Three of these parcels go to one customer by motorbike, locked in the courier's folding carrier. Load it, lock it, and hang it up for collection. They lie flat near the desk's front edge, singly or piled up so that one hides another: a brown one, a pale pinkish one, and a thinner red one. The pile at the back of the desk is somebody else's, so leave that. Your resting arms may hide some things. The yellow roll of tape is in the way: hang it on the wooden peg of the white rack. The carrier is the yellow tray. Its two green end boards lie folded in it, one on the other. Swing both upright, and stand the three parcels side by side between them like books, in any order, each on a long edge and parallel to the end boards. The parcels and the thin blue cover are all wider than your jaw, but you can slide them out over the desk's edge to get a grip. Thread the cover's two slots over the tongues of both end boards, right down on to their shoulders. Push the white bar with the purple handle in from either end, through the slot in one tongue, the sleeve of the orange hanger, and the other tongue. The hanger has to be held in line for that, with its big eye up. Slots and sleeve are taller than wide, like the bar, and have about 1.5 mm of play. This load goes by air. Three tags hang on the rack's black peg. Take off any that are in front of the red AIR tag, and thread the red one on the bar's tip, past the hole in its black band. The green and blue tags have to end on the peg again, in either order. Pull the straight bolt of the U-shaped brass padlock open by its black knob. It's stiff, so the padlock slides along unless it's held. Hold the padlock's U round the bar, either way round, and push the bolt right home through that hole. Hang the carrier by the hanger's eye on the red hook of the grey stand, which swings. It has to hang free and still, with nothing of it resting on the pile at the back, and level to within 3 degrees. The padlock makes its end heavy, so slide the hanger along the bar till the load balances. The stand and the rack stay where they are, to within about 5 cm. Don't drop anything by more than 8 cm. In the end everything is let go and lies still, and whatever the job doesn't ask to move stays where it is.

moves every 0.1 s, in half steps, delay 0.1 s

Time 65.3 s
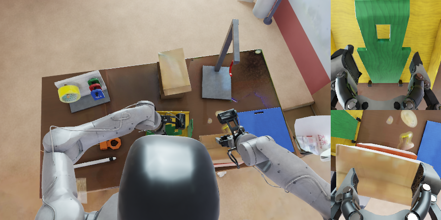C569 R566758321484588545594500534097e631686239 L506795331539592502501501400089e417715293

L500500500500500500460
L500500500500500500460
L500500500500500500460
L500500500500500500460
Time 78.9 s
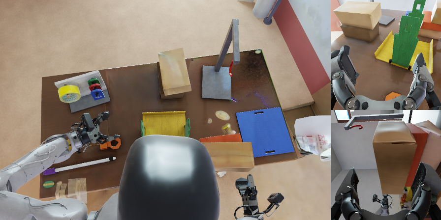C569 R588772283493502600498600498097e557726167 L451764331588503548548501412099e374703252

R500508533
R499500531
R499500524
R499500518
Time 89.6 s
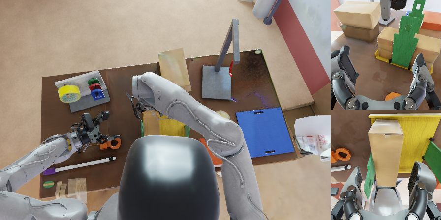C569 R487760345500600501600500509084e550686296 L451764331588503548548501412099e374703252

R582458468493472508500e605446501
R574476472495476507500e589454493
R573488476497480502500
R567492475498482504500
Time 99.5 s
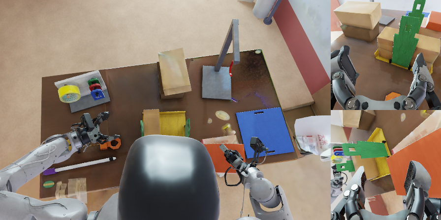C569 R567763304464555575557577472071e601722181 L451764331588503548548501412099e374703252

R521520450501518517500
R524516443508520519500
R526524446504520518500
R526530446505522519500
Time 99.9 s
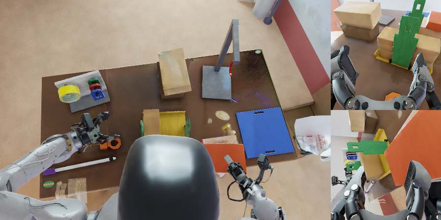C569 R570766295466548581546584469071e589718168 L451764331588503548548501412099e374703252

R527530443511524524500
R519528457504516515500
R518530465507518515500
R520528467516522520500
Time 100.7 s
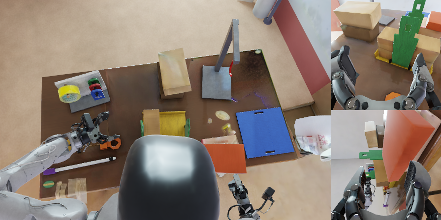C569 R578778280481520596513598482071e569718162 L451764331588503548548501412099e374703252

R514548514525522519500
R511548527522520518500
R504528525514512512500
R498512527504504505500
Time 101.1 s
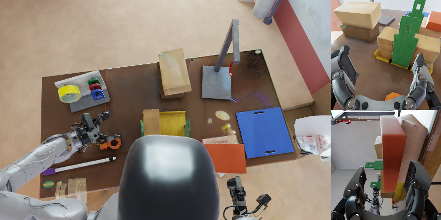C569 R581786282494502600500600497071e564729169 L451764331588503548548501412099e374703252

R498500532
R498498532
R497498528
R497498522e484514512
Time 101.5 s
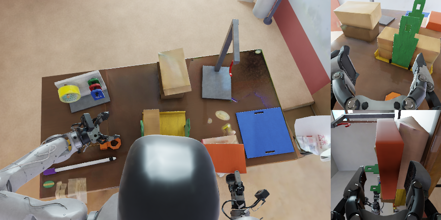C569 R581787288495502600499600498071e563733172 L451764331588503548548501412099e374703252

R498500517e483512511
R502498516
R500500516
R500500516
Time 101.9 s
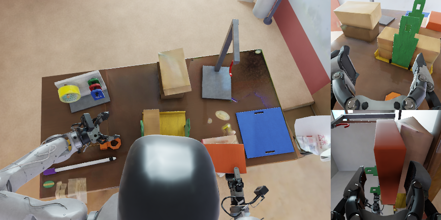C569 R581787291495502600498600498071e562735174 L451764331588503548548501412099e374703252

R500500513
R499500508
hold
hold
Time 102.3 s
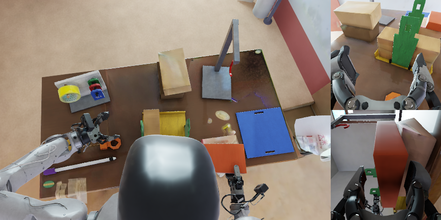C569 R581787293495501600499600498071e562736175 L451764331588503548548501412099e374703252

hold
hold
hold
R500500500500502500460
R500500500500502500460
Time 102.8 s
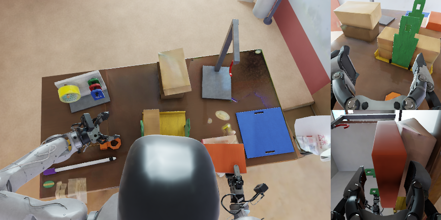C569 R581787293495502600498600498064e561736175 L451764331588503548548501412099e374703252

R500498500500500500460
R500498500500500500461
R500496500503500500462
R500496500503500500462
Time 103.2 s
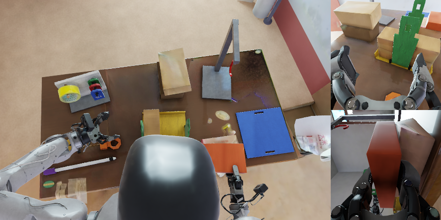C569 R581788293496502600498600498039e561736175 L451764331588503548548501412099e374703252

hold
R498496501
R498496501
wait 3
R499460508500496500490
R500422516497494500490
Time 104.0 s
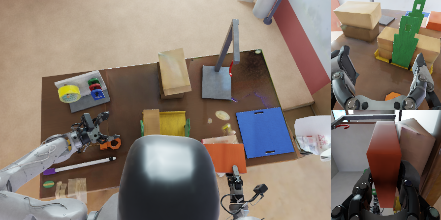C569 R580786294495502600497600498039e563736175 L451764331588503548548501412099e374703252

R502412547494482499490
R498424575491470502490
R499422592493464501490
R499422595493464501490
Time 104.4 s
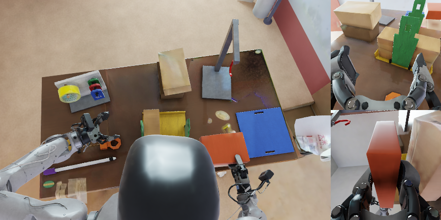C569 R580773304480508598495599491039e571735175 L451764331588503548548501412099e374703252

R499422595493464501490
R497424597493464501490
R494426592493464498490
R490430584491464495490
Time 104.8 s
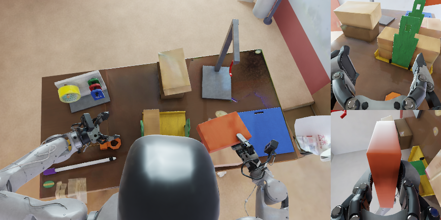C569 R578759323456515588495598481038e591739191 L451764331588503548548501412099e374703252

R482436573489464493490
R477440567490466490490
R468448556489466489490
R463450550487468487490
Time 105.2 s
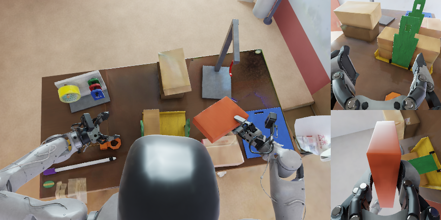C569 R572747338433526570506595470039e608737215 L451764331588503548548501412099e374703252

R457456539488470484490
R452458530488470482490
R448466521488470482490
R447466517488470482490
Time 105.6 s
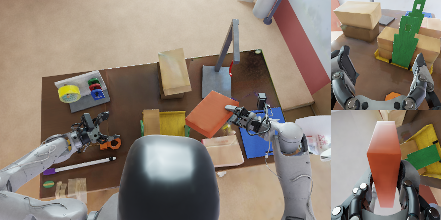C569 R563741343424539552522591464039e615731232 L451764331588503548548501412099e374703252

R442472510488472479490
R439474507490474477490
R437478504490472477490
R435482505490472477490
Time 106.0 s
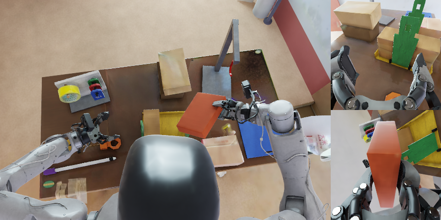C569 R550738344423555531543582462039e615724250 L451764331588503548548501412099e374703252

R435488505490474477490
R436494502491474476490
R438502503493472475490e475440578
R438506503494472477490e471434576
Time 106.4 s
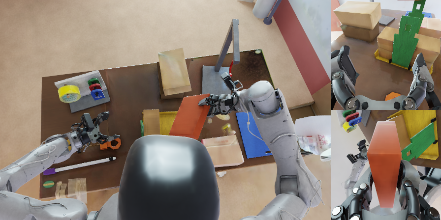C569 R537738344429570512563570466039e610716266 L451764331588503548548501412099e374703252

R444516503495474474490
R443524502496474472490
R442532500496474472490
R443538499499474473490e441450557
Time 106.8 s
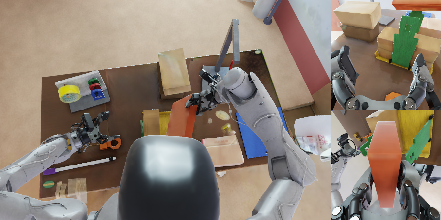C569 R525742344443582496581555478039e602706280 L451764331588503548548501412099e374703252

R449540500500478474490e442450549
R460536501500482477490
R468528502501484482490
R480514501500492490490
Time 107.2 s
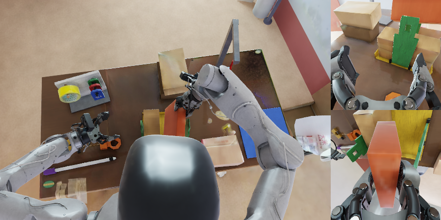C569 R516750344459590488591540491039e591698289 L451764331588503548548501412099e374703252

R483512501499494493490e477468516
R486514501498494491490e474464515
R491514505501492489490
R490510503501494492490
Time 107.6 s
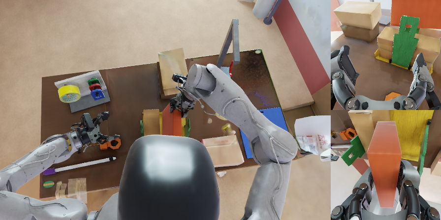C569 R512754344466593485594534497039e585693293 L451764331588503548548501412099e374703252

R488510502499496493490
R488510502501496494490e477474510
R490508500501496494490e479468509
R497508502501496492490
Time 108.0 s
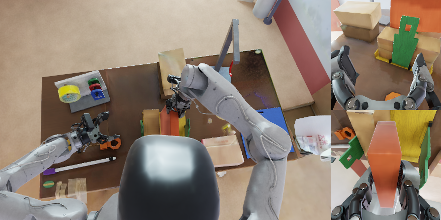C569 R509756343470594483595530500039e581691294 L451764331588503548548501412099e374703252

R495504504
R497502502
Re496490501
Re497490502
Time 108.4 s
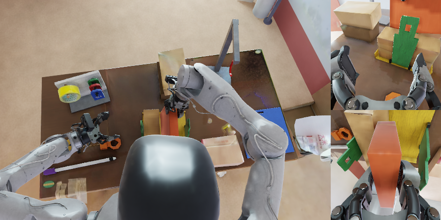C569 R508757343473595483596528501039e578689295 L451764331588503548548501412099e374703252

R502500503
hold
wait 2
R495528497505500493490
R491558492512500486490
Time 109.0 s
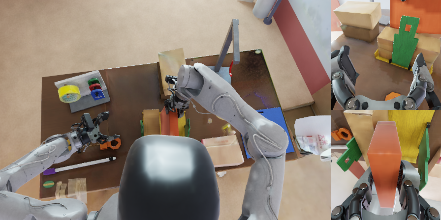C569 R509757344474595485596527501039e578688295 L451764331588503548548501412099e374703252

R490546485506498488490
R490540485504498492490
R494542492507500489490
R494548487507500489490e484506502
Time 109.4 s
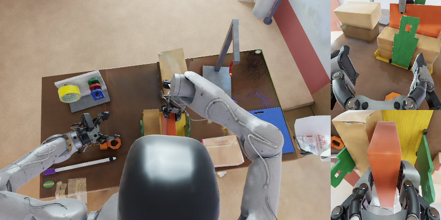C569 R507768342483598491598518503039e576691296 L451764331588503548548501412099e374703252

R493528491503500495490e490496503
R498520494502498493490
R497520500505500493490
R498522497505500493490
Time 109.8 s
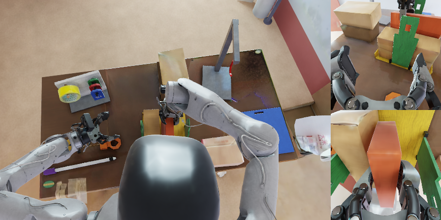C569 R506773341487599494599514503039e574691296 L451764331588503548548501412099e374703252

R498520494
R496516495502500496490
R498516497503500495490
R498516497
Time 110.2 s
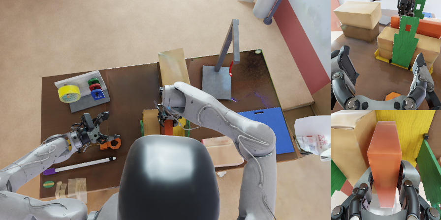C569 R505776340490599496599510504039e572693296 L451764331588503548548501412099e374703252

R498516494503500498490
R499512496e494492502
R499506496e494488502
R502500503
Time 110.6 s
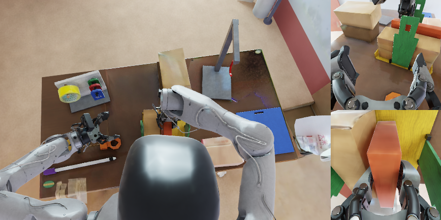C569 R505779339491600498600509504039e571693296 L451764331588503548548501412099e374703252

hold
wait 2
R501500502500500500514
R501500502500500500509
R500500500499500498507
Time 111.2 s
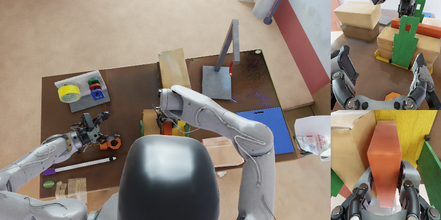C569 R505779340491600498600509504043e571692296 L451764331588503548548501412099e374703252

hold
hold
hold
R503452500
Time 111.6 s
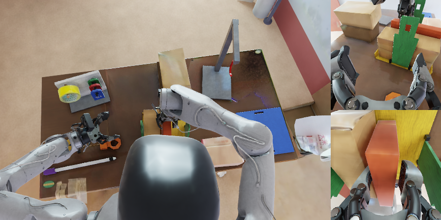C569 R504778340492600497600508504047e571691296 L451764331588503548548501412099e374703252

R503406500
R505380506502498503500
R511378504504498505500
R539404492504492518500
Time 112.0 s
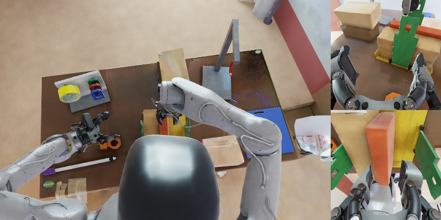C569 R505761339491600496599509505047e575682296 L451764331588503548548501412099e374703252

R565430482502484529500
R582464478502486529500
R578482479503488526500
R565494482501490520500
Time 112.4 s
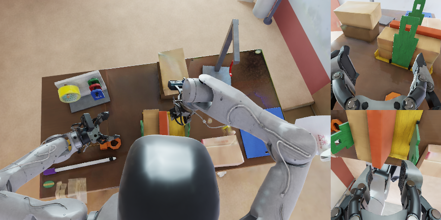C569 R516749335474597496595526517047e594678289 L451764331588503548548501412099e374703252

R563508483506494513500
R566520481512494508500
R571526477511494507500
R549520484507496505500
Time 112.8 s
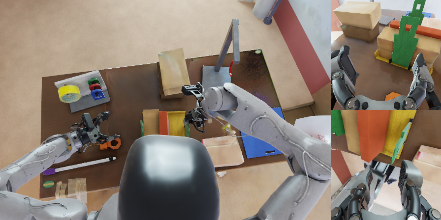C569 R529750331465594500591534525047e608680279 L451764331588503548548501412099e374703252

R545526490510500500500
R551538487515500496500
R561546480515500496500
R542530485510500497500
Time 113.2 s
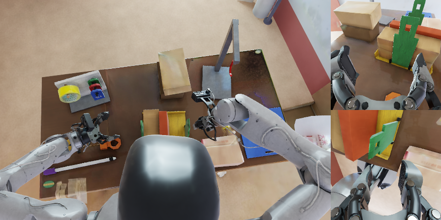C569 R539756329466594508590530530047e616682271 L451764331588503548548501412099e374703252

R540534486512502496500
R545544490518502494500
R554556481517502492500
R536536484511500494500
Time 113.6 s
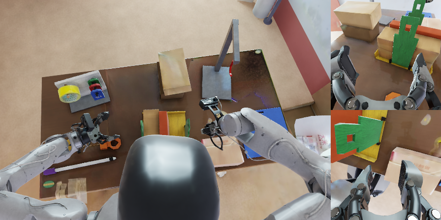C569 R548764327470593519592523533047e622685263 L451764331588503548548501412099e374703252

R536538484511502494500
R544544491518502491500
R551554480517504489500
R533538484511504494500e514522466
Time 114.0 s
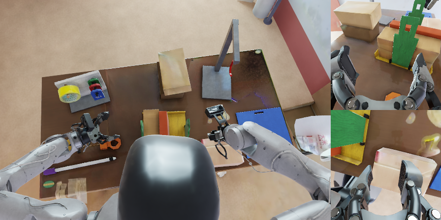C569 R556772326476592531593513534047e626687256 L451764331588503548548501412099e374703252

R529534485509502495500e510520471
R527530492511502494500
R526530487506502495500
R520522489506502498500
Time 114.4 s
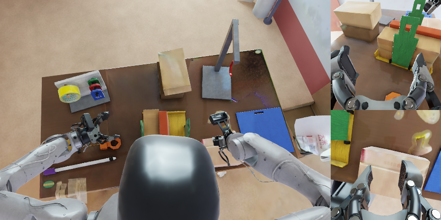C569 R562778324481590539594506534047e628690251 L451764331588503548548501412099e374703252

R518518494506502498500
R515516493505502496500
R512514493
R511512494503500498500
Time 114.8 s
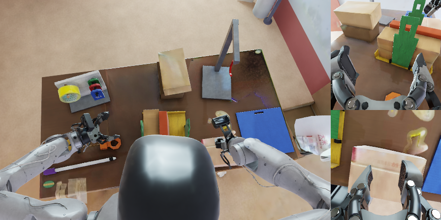C569 R565782323483589542594502533047e628691249 L451764331588503548548501412099e374703252

R512512496
R511512494503500498500
R509508495
R505506496
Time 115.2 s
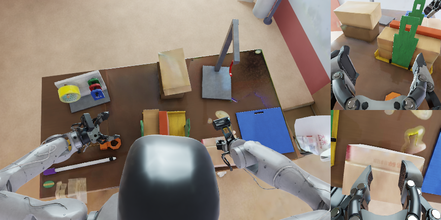C569 R567783323484588545594500533047e629692247 L451764331588503548548501412099e374703252

hold
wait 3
Re502526480
Re503550465
R501502494e499560457
